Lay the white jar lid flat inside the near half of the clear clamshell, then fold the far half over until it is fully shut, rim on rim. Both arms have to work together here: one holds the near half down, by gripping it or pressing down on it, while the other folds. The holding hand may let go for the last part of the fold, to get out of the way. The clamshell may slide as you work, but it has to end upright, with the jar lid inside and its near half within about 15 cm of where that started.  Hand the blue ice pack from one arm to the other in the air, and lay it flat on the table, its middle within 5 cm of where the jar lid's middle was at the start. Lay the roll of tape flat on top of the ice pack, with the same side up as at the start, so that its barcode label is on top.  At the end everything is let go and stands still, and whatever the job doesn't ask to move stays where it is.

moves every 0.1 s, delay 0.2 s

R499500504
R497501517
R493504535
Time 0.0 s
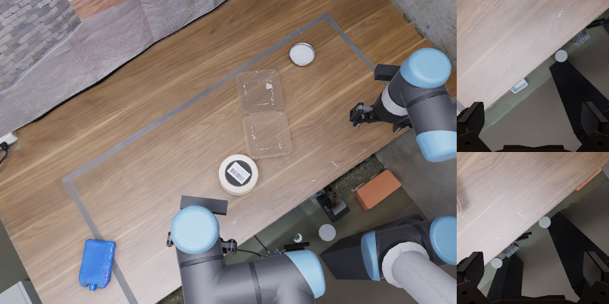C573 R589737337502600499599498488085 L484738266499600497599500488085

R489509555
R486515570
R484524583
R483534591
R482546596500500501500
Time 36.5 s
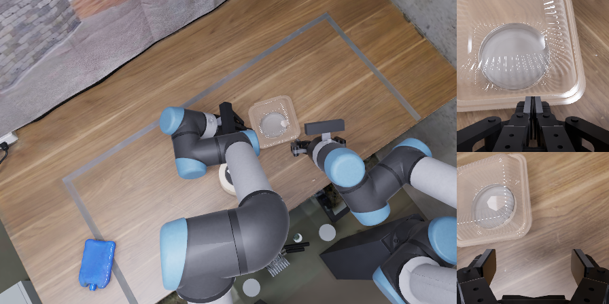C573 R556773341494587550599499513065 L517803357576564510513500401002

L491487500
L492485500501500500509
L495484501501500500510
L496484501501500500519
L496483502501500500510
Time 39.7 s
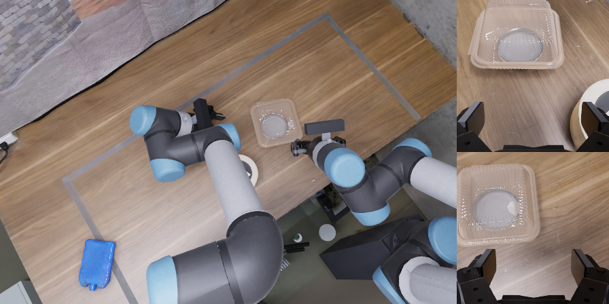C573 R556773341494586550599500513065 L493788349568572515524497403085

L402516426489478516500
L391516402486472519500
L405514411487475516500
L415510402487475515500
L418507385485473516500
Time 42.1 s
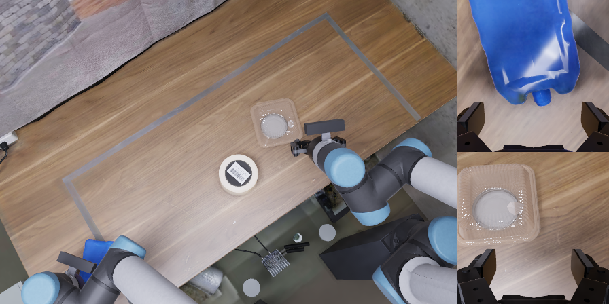C573 R556773341494586550599500513065 L400802243500600500594500466085

L500514496
L500513497
L501513498
L501510499
L501509500
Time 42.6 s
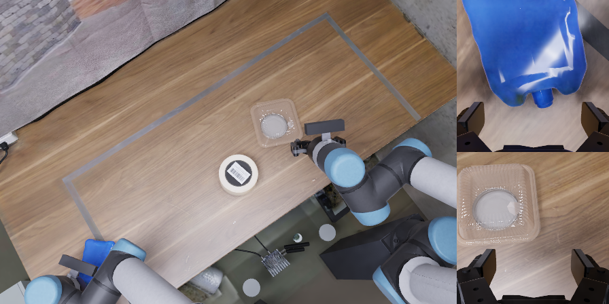C573 R556773341494586550599500513065 L399807242500600500594500466085

L501509500
L501509501
L502509501
L501508501
L502506502
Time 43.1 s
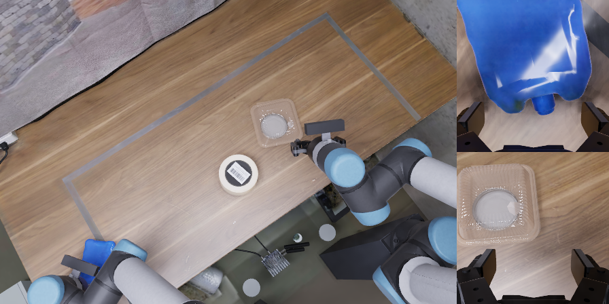C573 R556773341494586550599500513065 L399810242500600500594500466085

L502504503
L502503504
L502503504
L502503504
L502503503
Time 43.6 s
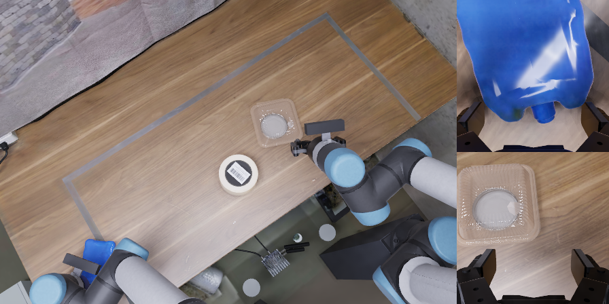C573 R556773341494586550599500513065 L400812243500600500594500466085

L501503503
L501502503
L502502503
L502502503
L501502503
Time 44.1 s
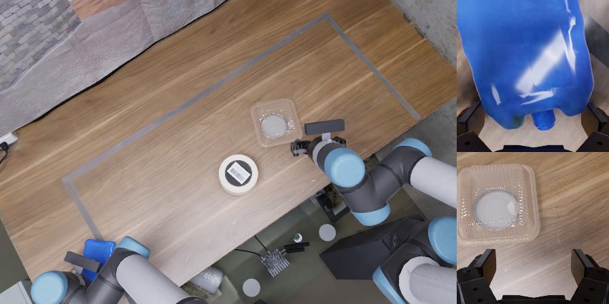C573 R556773341494586550599500513065 L400812244500600500594500467085

L501501503
L501501503
L501501504
L501501504
L501501503
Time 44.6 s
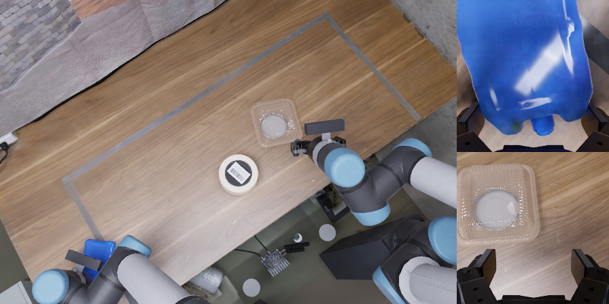C573 R556773341494586550599500513065 L401812245500600500594500467085

L501501502
hold
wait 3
L500501500500501500460
L500500500500501500460
L500500500500500500460
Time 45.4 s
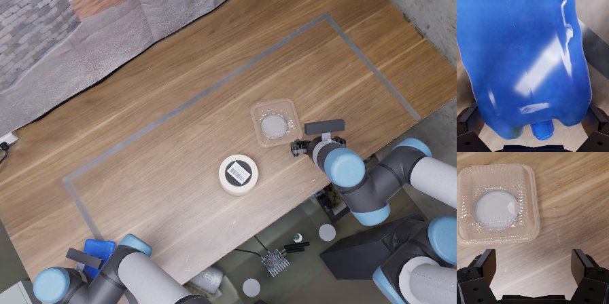C573 R556773341494586550599500513065 L401813246500600500594500466084

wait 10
L499487500500501500490
L498458501500503500490
L499431501500504500490
L500433500500503501490
L500461500
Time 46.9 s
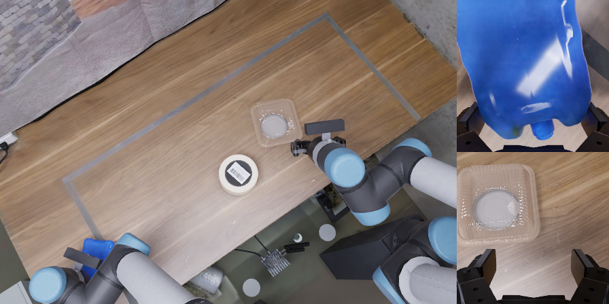C573 R556773341494586550599500513065 L401808246501600500594499465084

L498486501
L498496501
L498496501
L498497501
L498496501
L499497501
L499498501
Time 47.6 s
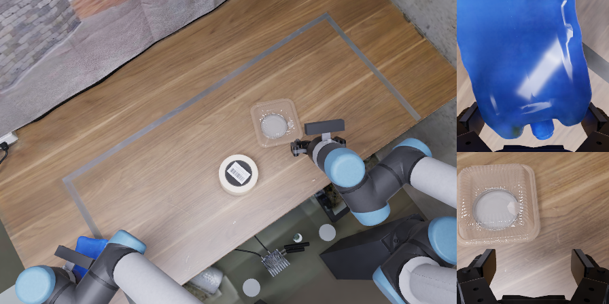C573 R556773341494586550599500513065 L401792246500600499593499463084

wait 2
R500501500499499500500
R497505500495497499500
R493510501490493498500
R489515501485490497500
R487519501481487497500
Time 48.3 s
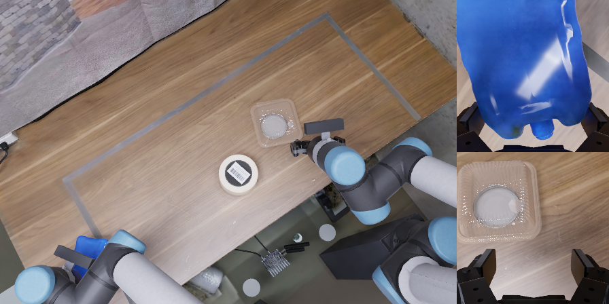C573 R556773341493587548599500515065 L401791246500600499593500463084

R485520500477484498500
R483518499474482500500
R482514499472482504500
R481508499470483508500
R480500501470484513500
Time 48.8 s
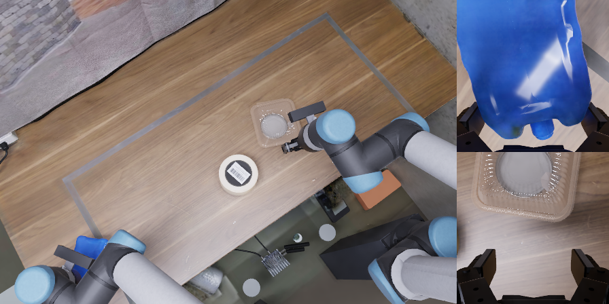C573 R549781340488598513592506538065 L401791246500600500593500463084

R479491504471486518500
R478483510472489522500
R478475517474493525500
R479468526478496527500
R481464533482501528500
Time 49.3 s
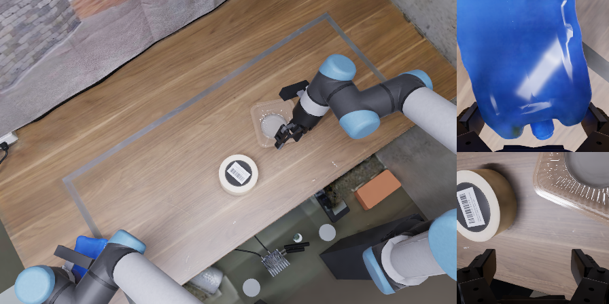C573 R540779341469590468577543547065 L401791246500600500593500463084

R484463540485504528500
R488464544487507527500
R492467547491509524500
R496471546493510520500
R499477541496510516500
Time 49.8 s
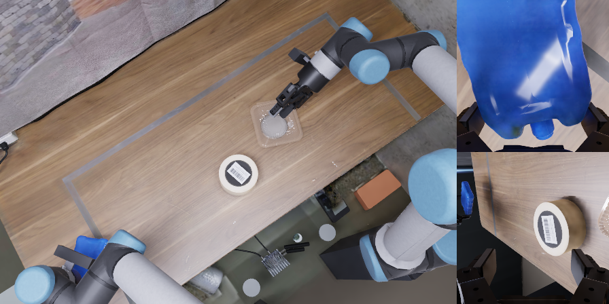C573 R532761358433553447546585527065 L401791246500600500593500463084

R501483532497508512500
R501491521499505507500
R501497510499502503500
R501501504
R501502501
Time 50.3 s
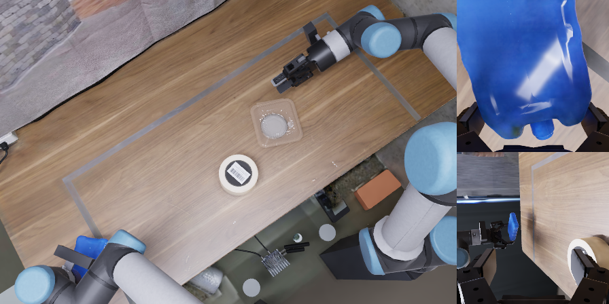C573 R531752372418535454530594517065 L401791246500600500593500463084

R500502502
R500502502
hold
hold
L502499509501502500490
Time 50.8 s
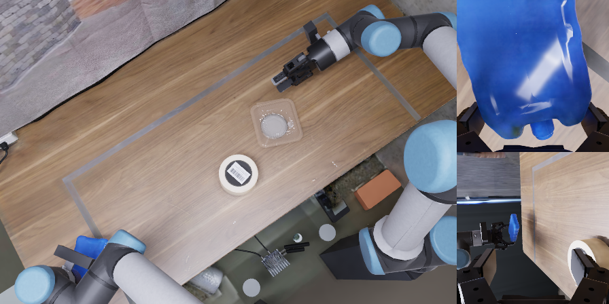C573 R531752373418534454530594517065 L401791246500600500593500463084

L509496535503507499490
L520491572505514498490
L537487608508520497490
L557483632509526496490
L544489590506518497490
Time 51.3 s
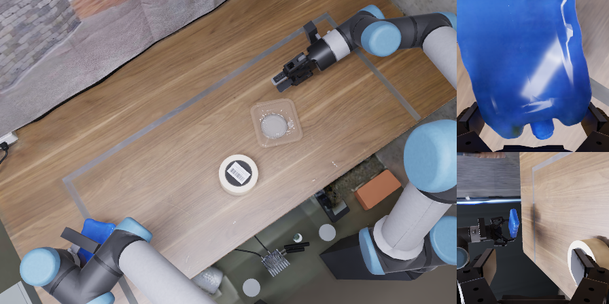C573 R531753373418534454530594517065 L406789263501600504588501453083

L559487594506520496490
L582485605507523495490
L574486593507521496490
L583486583506521495490
L599484582506523494490
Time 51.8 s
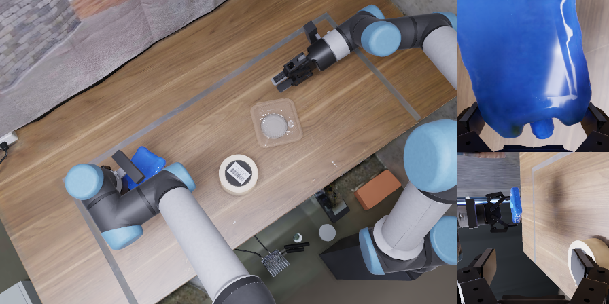C573 R531753373418534454530594517065 L435781313510598515566504425083

L588486571505520494490
L586487555504518495490
L585487546503517495490
L602484551504520494490
L565491528502513496490
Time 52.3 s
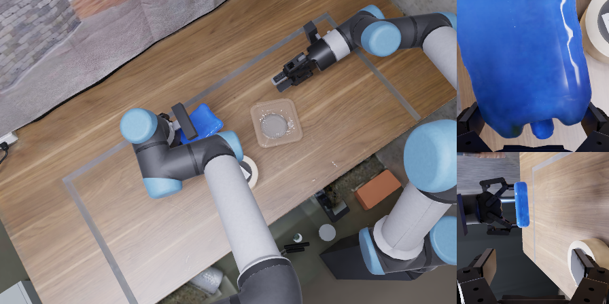C573 R531753373418534454530594517065 L472774343523596518542507409083

L529498511501506498490
L507502502
L500503499
L500503498
L500503498
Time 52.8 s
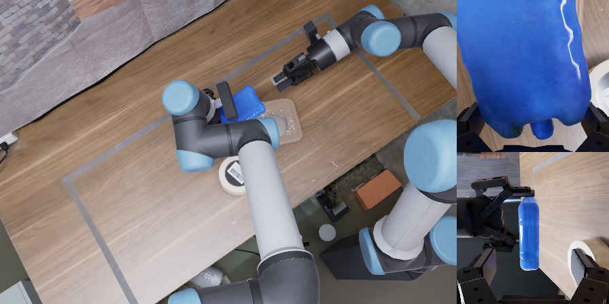C573 R531753373418534454530594517065 L495770354529594518528509404083

L500503498
L500503499
L500502499
hold
hold
hold
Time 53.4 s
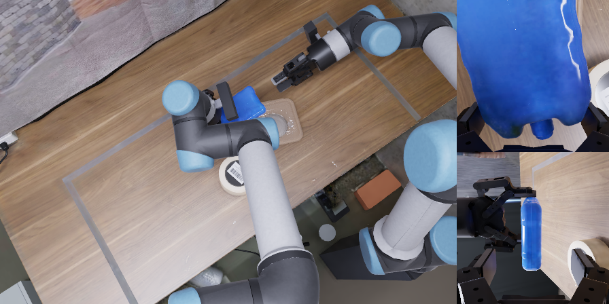C573 R531753373418534454530594517065 L495771354530594517528509404083

R495502497
R482508492
R467514483
R458517476
R460514473
R471510479
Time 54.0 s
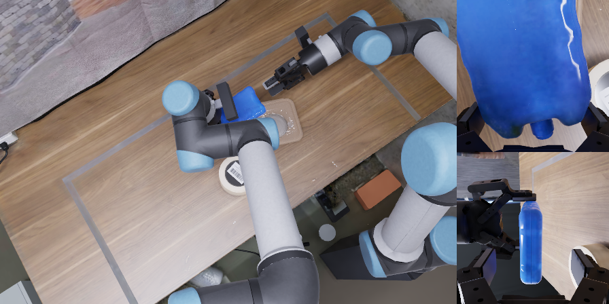C573 R524756370418534454530594517065 L495771354530594517528509404083

R486505488
R496502495
R500501497
R500501497
hold
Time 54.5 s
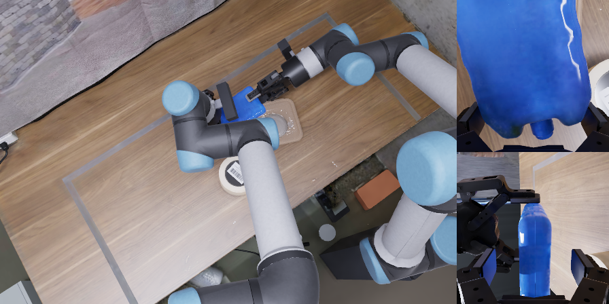C573 R514759364418534454530594517065 L495771354530594517528509404083

hold
hold
R500499500500500500460
R500499500500500500460
R500499500500500500460
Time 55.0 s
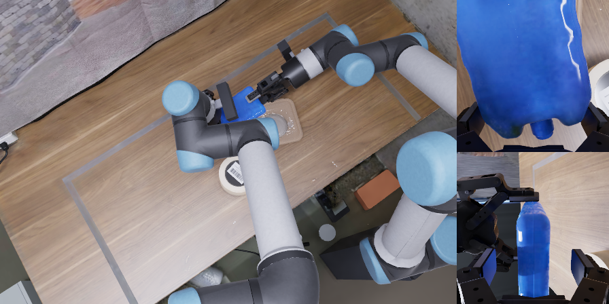C573 R514759363418534454530594517064 L495771354530594517528509404083

R500499500500500500460
R500499500500500500464
R500499500500500500476
R500499500500500500476
R500499500500500500476
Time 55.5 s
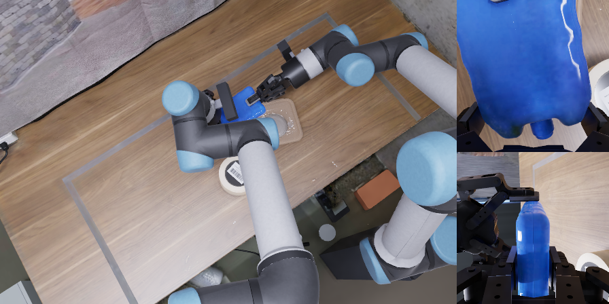C573 R514759363418534454530594517024 L495771354530594517528508404083

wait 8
L500500500500500500514
hold
hold
hold
hold
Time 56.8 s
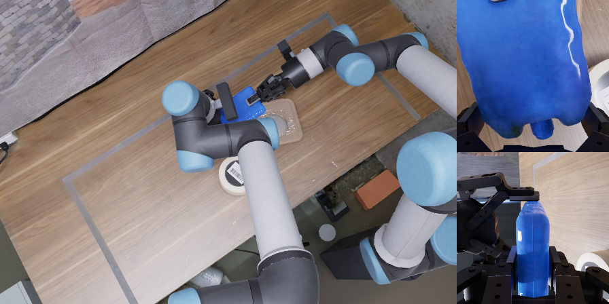C573 R515759363418534454530594517024 L495771354530594517528509404085

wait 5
L496498499
L493495498
L489492496
L488489496
L486488496
L487488497
L488489497
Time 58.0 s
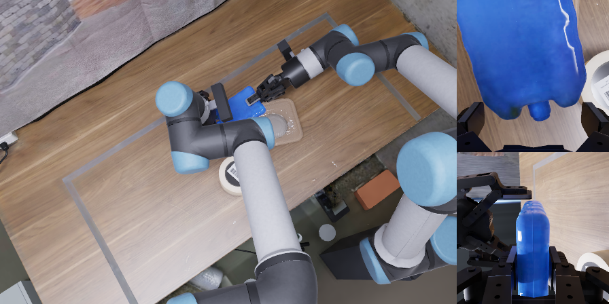C573 R515759363418534454530594517024 L491769352530594516528508404085

L493492499
L497494501
L500496502
L500497501
L500497501
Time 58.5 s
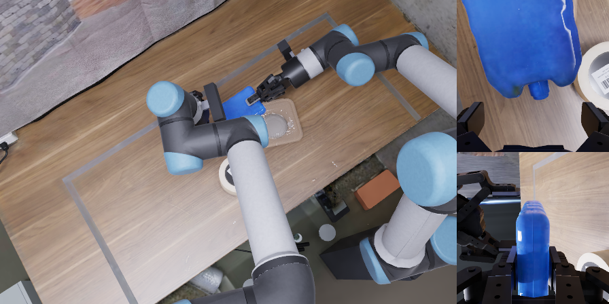C573 R514759363418534454530594517023 L487766351530594516528508404085

L500497501
L500498501
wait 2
R507507518500503500490
R530524563500512500490
R565546617500523500490
R555537592500518500490
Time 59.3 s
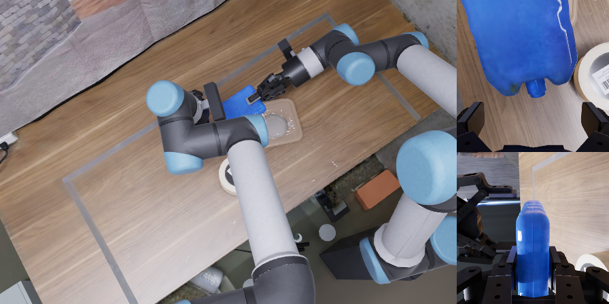C573 R516760367417534456530594516023 L487766351530594517528508404085

R577545601500522500490
R598553604500524500490
R588547590500522500490
R578539564500517500490
R556527540500512500490
